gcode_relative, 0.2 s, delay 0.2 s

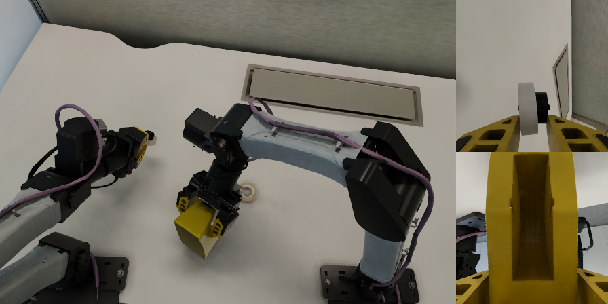R 85 49 122, -62 39 -68, -53 -85 1, 57. L 271 193 113, 72 -44 -54, 46 -27 84, 20. Camera -113 -14 792, 47 2 -88, 4 -100 0

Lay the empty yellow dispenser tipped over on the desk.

T1 G91 G1 X-0.3 Y-0.4 Z-6.7 A0.1 B-0.1 C0.0 S16.0
T2 G91 G1 X0.0 Y0.0 Z0.0 A0.0 B0.0 C0.0 S16.0
